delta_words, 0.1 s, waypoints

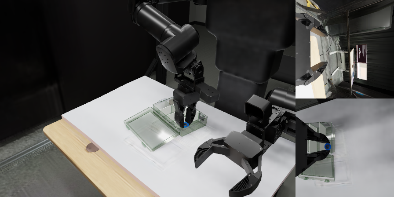R 131 565 741, 0 100 -1, -83 0 -55, 28. L 122 438 357, -78 25 -57, -59 2 81, 94. Camera 608, -1 52 85, 100 1 0

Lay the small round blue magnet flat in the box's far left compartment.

R right 3 away 1 tipaway 0 open 11
